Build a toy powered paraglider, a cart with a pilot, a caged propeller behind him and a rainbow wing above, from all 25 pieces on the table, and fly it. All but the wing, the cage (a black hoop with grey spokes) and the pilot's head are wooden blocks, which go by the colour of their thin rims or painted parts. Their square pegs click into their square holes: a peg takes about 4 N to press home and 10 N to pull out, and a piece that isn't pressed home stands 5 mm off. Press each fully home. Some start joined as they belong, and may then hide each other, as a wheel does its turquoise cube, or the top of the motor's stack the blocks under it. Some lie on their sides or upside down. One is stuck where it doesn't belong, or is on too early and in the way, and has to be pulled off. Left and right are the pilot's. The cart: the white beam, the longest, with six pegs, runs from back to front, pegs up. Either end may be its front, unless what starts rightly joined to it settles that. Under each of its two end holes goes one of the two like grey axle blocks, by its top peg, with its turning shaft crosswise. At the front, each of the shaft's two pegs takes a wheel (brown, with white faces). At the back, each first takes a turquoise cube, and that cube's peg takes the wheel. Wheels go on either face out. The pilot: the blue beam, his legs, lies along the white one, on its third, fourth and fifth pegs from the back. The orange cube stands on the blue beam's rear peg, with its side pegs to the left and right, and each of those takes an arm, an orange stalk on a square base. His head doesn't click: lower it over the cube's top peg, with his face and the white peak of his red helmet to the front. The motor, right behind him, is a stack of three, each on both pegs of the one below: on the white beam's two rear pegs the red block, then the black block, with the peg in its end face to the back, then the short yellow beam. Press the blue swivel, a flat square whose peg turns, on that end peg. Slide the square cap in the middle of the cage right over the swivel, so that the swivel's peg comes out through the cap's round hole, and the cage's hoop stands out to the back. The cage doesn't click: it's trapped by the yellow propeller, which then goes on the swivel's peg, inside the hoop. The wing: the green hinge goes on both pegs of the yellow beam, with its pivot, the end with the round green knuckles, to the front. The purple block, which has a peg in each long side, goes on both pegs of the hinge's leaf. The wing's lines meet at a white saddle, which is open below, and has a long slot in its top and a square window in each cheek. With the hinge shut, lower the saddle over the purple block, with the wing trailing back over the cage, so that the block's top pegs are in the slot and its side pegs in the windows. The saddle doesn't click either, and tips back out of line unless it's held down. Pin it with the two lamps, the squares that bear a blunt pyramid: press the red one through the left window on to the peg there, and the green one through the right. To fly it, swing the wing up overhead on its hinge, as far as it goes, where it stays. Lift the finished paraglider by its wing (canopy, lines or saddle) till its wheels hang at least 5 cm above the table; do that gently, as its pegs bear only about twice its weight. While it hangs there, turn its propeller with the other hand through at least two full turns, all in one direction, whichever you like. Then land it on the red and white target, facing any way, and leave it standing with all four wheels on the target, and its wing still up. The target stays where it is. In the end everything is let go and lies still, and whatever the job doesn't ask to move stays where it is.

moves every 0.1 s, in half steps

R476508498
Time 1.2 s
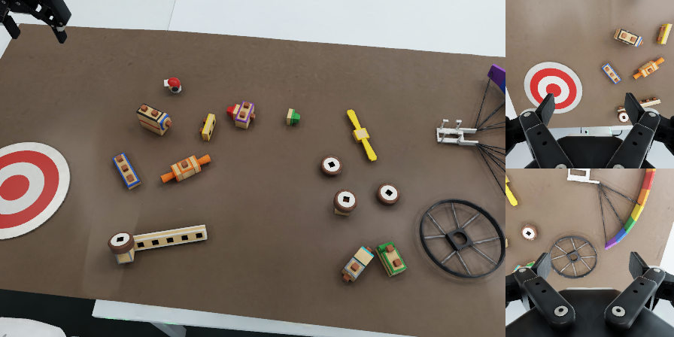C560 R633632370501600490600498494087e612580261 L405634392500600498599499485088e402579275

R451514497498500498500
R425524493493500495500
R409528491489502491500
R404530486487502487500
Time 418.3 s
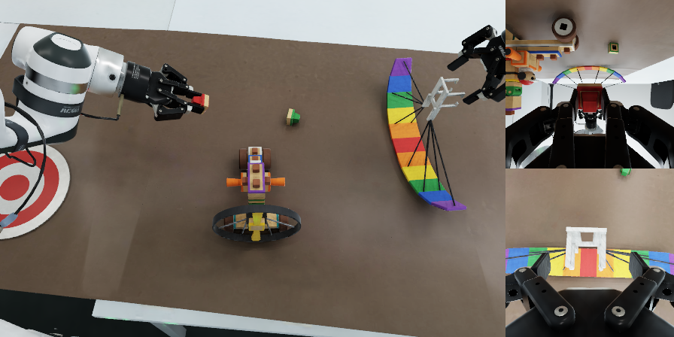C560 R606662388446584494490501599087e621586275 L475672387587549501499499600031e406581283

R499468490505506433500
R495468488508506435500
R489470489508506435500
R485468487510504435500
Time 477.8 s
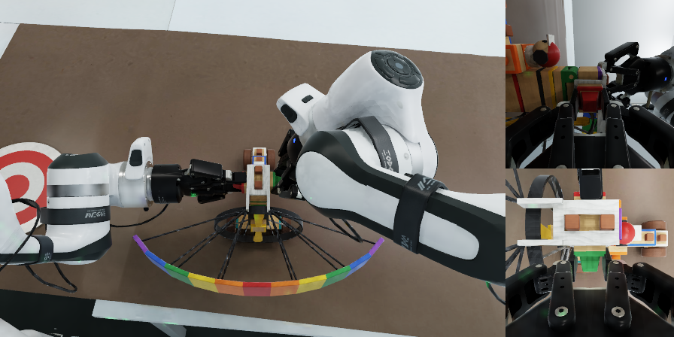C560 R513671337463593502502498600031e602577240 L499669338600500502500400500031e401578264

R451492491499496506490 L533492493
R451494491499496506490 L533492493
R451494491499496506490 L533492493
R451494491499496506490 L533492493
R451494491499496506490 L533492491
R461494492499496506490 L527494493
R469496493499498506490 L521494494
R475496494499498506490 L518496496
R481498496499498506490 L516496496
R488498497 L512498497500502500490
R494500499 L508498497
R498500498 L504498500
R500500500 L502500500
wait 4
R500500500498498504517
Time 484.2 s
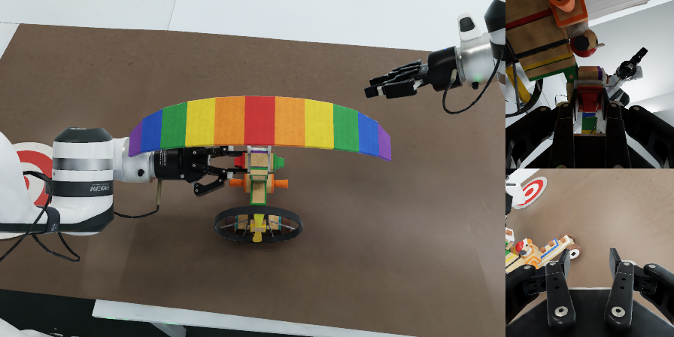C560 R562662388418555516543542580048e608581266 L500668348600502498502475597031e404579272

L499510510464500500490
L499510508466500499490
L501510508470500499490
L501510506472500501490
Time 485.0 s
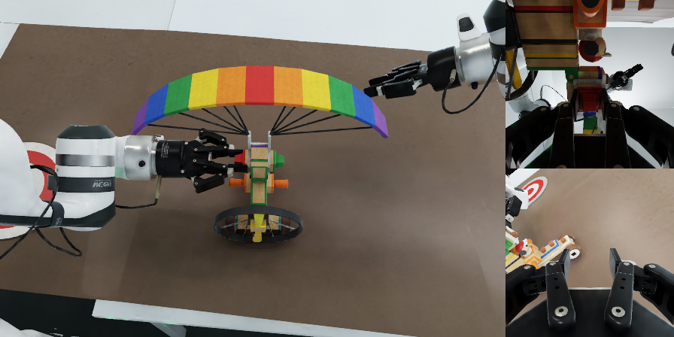C560 R562662388418555515543542580048e608581266 L500669349600501497503500600031e406579275

L500506500
L500506500498500500517
L500506500498500500517
L500506500498500500517
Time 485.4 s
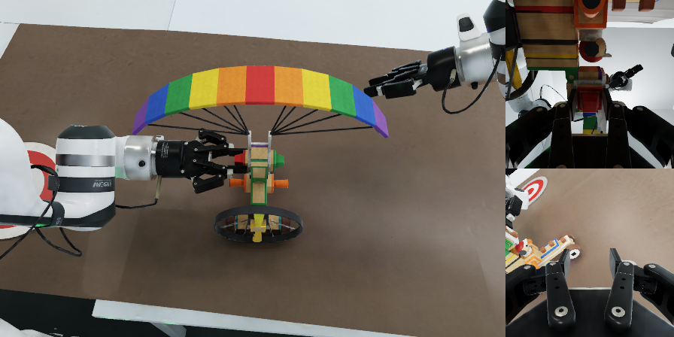C560 R562662388418555515543542580048e608581266 L500669350600501497503501600042e406579276

L500504500498500500511
hold
hold
L502496500
L502496498
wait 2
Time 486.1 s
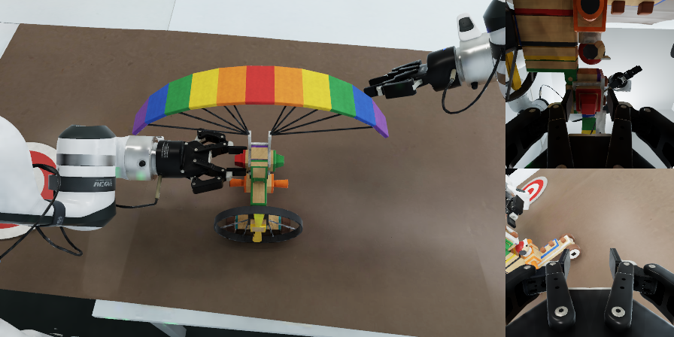C560 R562662388418555515543542580048e608581266 L500670350600501497503502600048e406579276

hold
hold
hold
L486498499
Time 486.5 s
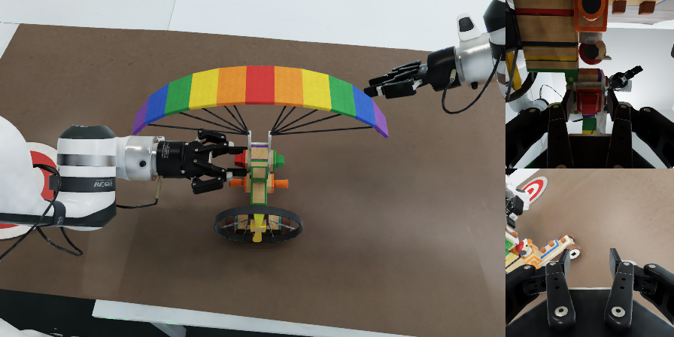C560 R562662388418555515543542580048e608581266 L500670350600501497503502600048e406579277

L474498501
L460498500
L454496501
L454494499
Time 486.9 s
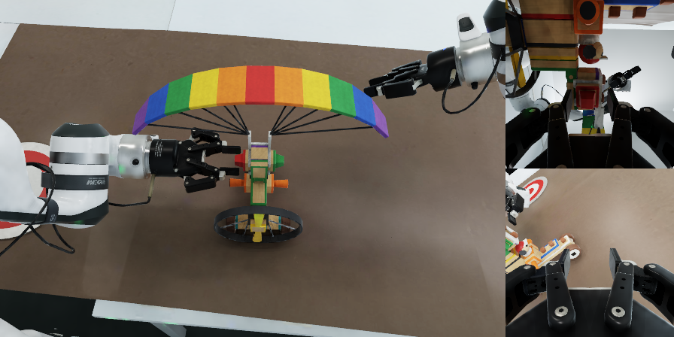C560 R562662388418555515543542580048e608581266 L496670350600502496504502600048e405579277

L461494496
L467494493
L471492491
L471492489
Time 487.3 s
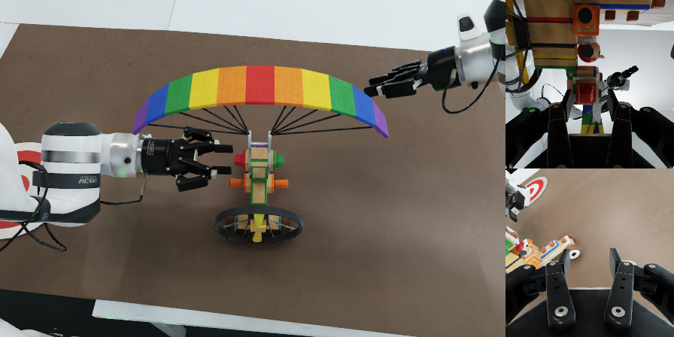C560 R562662388418555516543542580048e608581266 L492671351600502496504502600048e404579277

L469492489
L467490489
L469490489
L475488490
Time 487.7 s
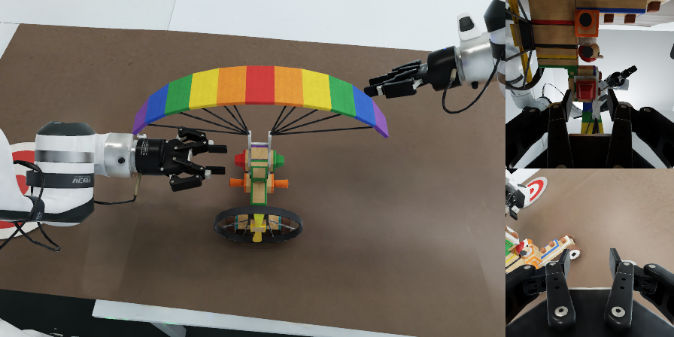C560 R562662388418555516543542580048e608581266 L489671351600502496504502600048e404579277

L483488488
L487488487
L489488487
L489488487
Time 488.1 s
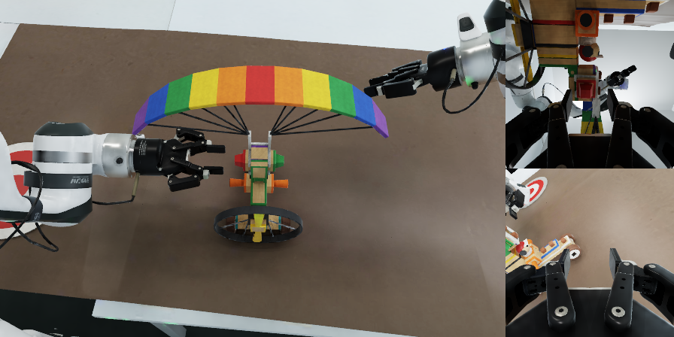C560 R562662388418555515543542580048e608581266 L488671351600502496504502600048e403579277

L489488489
L493490491
L497494494
hold
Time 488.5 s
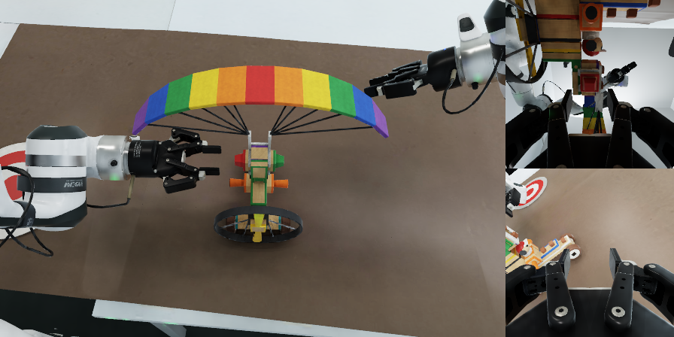C560 R562662388418555516543542579048e608581266 L487669350600501498502502600048e402579274

L504504502
L502506504
L503506506
L501506506
L501506506
L475506507
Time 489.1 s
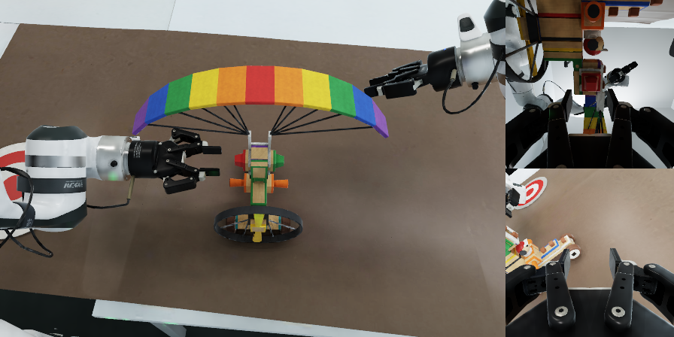C560 R562662388418555516543542579048e608581266 L487669349600501497503502600048e402579273

L448506505
L422504508
L406496507
L412492503
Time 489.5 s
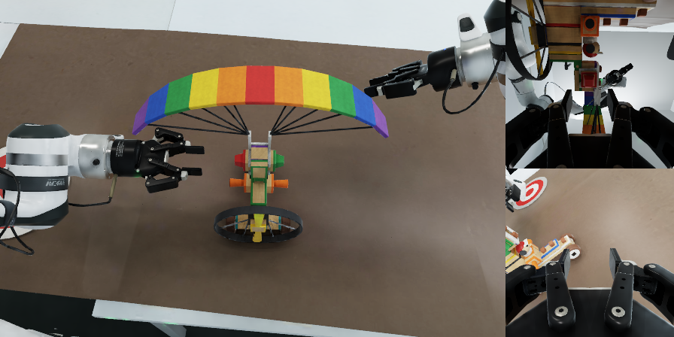C560 R562662388418555516543542579048e608581266 L476670351600503497503502600048e400579273

L432482519514500501500
L449472535526502503500
L469462549541504508500
L479458554549506509500
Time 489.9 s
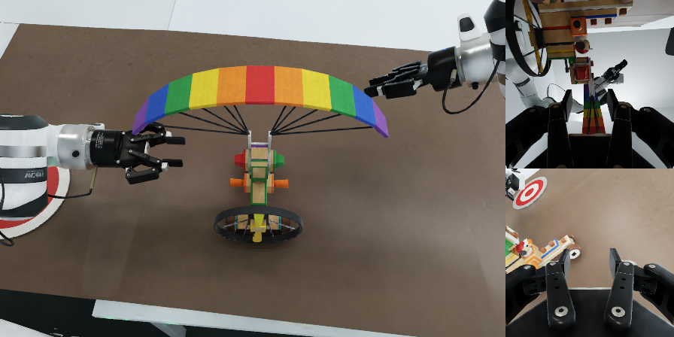C560 R562662388418555516543542579048e608581266 L468668355600506498503491600048e399579273

L488460558554506513506
L492464557556506514506
L496464557558506516510
L501464554558508516500
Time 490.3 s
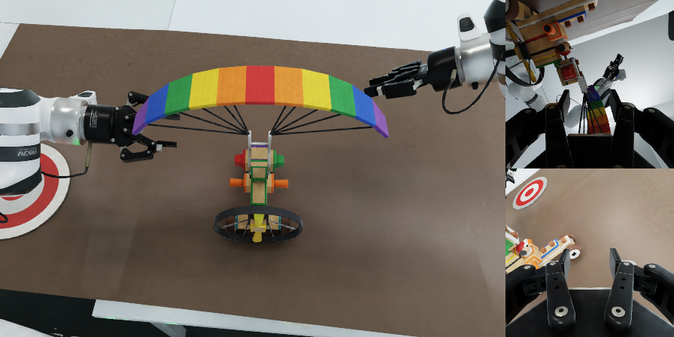C560 R562662388418555516543542579048e608581266 L466662364599514498507467594056e398579272

L505462552558510516508
L509462551556512516505
L511460551556514516509
L513460549556514516505
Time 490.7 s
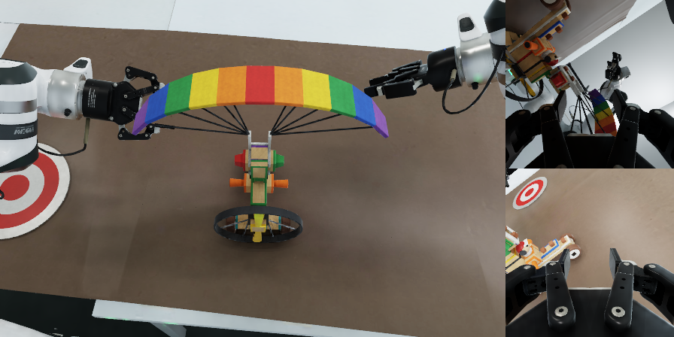C560 R562662388418555516543542579048e608581266 L466656372597522498515444582064e399579271

L517460549556516516509
L519460546556516516500
L521458544556518516508
L523456544554520517500
